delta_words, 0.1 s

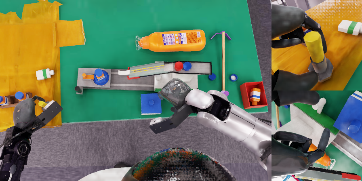R 117 883 175, -6 100 1, -68 -5 74, 45, tips 26 116 128, 35 133 154, 23 95 76, -2 102 77, -25 106 74. L -362 948 175, 33 90 30, 49 11 -87, 37, tips 47 -124 115, 48 -132 147, 20 -97 66, 0 -104 68, -17 -108 66. Camera 985, 0 97 24, 100 0 0

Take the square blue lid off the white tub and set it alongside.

R left 42 down 8 away 3 tipaway 1 ccw 4 tipright 1 open 7t500499501i500500500 L left 4 up 30 near 3 tipaway 0 open 6
